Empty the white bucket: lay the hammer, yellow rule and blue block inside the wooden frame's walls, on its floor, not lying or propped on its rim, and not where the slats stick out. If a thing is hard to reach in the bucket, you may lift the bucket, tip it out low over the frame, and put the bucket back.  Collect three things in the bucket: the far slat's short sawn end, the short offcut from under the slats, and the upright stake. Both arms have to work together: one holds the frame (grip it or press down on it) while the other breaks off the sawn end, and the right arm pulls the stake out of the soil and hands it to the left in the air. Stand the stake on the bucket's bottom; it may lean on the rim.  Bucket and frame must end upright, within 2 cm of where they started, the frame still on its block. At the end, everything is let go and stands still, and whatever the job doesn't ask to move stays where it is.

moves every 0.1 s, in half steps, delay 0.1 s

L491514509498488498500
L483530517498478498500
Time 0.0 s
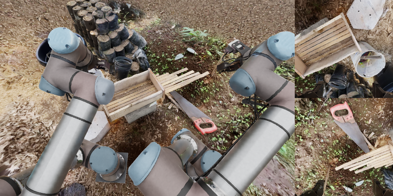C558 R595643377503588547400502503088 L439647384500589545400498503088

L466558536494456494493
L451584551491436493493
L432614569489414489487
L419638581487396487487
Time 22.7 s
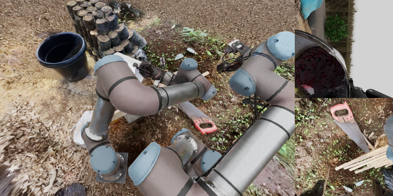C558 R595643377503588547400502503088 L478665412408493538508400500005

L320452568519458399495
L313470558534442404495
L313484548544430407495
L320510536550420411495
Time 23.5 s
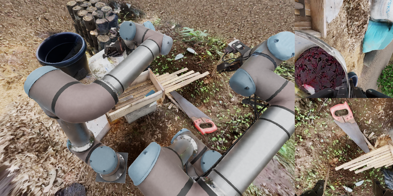C558 R595643377503588547400502503088 L436664422421561501444428459005

L384642469555400428495
L393658461554396430495
L399666456554396430495
L403670454552394433495
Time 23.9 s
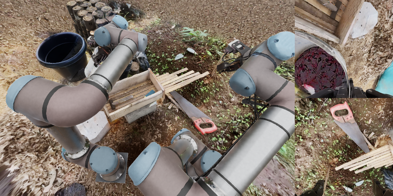C558 R595643377503588547400502503088 L421680418446583488452457424005

L403672454552394433495
L413668454550398431495
L421666453547402429495
L447648455540416431495
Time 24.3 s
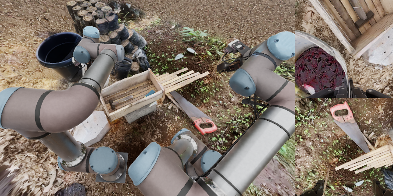C558 R595643377503588547400502503088 L410702412477597490483486403005

L467632458532430436495
L486608467523452448495
L496588476516468463495
L501572484511480477495
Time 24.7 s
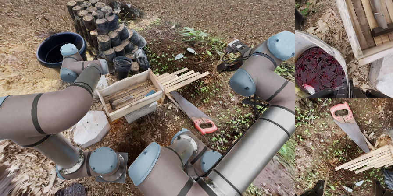C558 R595643377503588547400502503088 L405719407506600501512500401005

L503562492505488488495
L506556496504494494495
L506552498
L504538498
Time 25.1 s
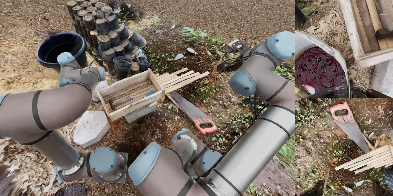C558 R595643377503588547400502503088 L405727406513599504518502402005

L502526500
L500514500502500500531
L500504502502500500531
L498500502500500500531
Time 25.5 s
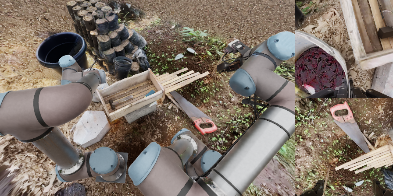C558 R595643377503588547400502503088 L406730405513599504519502402005

L500500502500500500531
L498500500500500500522
L498500502500500500509
hold
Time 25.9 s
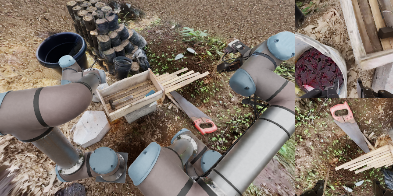C558 R595643377503588547400502503088 L406731405514599504519502402036

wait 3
L496472498
L494446496
L494410498494492500500
L494382504488486501500
L509366519468466504500
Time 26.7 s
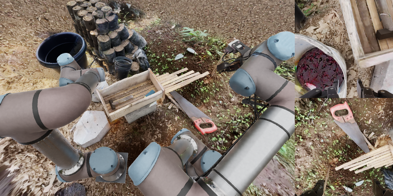C558 R595643377503588547400502503088 L405726405514599504520501402036

L524358533450448505500
L555368543433426510500
L579380547421410513500
L612414531419402519500
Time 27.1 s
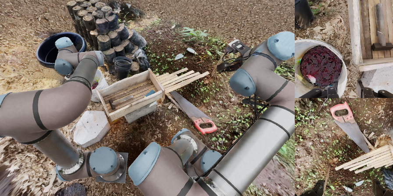C558 R595643377503588547400502503088 L408710409513598488538484409036

L637446515421398523500
L668484493430398529500
L689514476436398532500
L704534463440400536500
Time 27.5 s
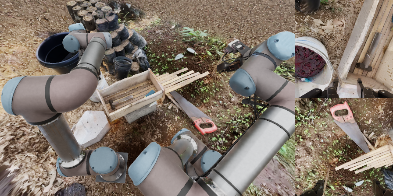C558 R595643377503588547400502503088 L423702411516591463573464442036

L714546456442400538500
L717554450444402538500
L719558448444402538500
L719560448444402538500
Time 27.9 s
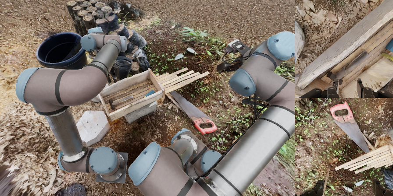C558 R595643377503588547400502503088 L449707407522583449593467486036

L717560448444404538500
L701556449452418533500
L685552448460432529500
L653544450473456520500
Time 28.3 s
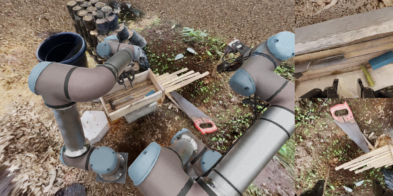C558 R595643377503588547400502503088 L474714401531575442594483529036

L625538452485474511500
L584528462492488507500
L552518475496496502500
L527508484
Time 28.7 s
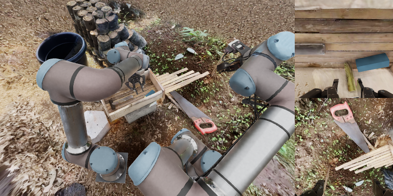C558 R595643377503588547400502503088 L490719396535572441590492544036

L513502491
L506500496
L504500496
hold
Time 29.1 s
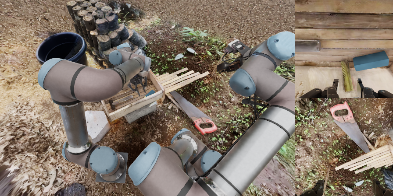C558 R595643377503588547400502503088 L493719395535572440590493544036

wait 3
L505510490
L511522481
L514530475
L516534473
L516534473
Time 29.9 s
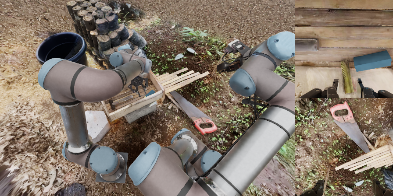C558 R595643377503588547400502503088 L494721393535572440590493544036

L516534473
L513524479500500500464
L507516488500500500464
L504508494500500500464
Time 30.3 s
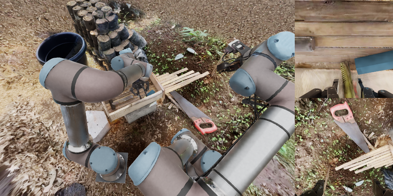C558 R595643377503588547400502503088 L496725389535572440590493544036

L502504498
L500500500500500500474
L500500500500500500482
L500500500500500500482
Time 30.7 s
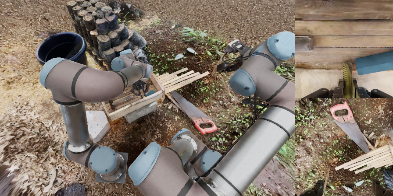C558 R595643377503588547400502503088 L496726389535572440590493544018

L500500500500500500482
L496498506512500507490
L493494514525500512490
L486496527548500525490
L478496537568500534490
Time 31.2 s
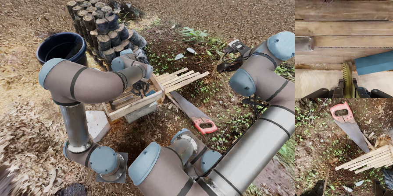C558 R595643377503588547400502503088 L496726389533575443590493543018

L471504548585500541490
L464512556597498546490
L462518561603498549490
L460522561605498549490
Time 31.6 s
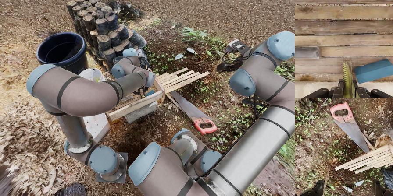C558 R595643377503588547400502503088 L493727394519594471591494540018

L464524556595498544490
L469524550585498539490
L475524542568498532490
L480524535558498526490
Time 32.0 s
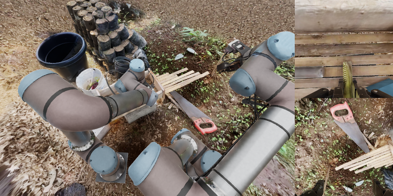C558 R595643377503588547400502503088 L488731401500599510592496539018

L486518525539500517520
L491510517525500512520
L495508508514500507520
L496504504506500504520
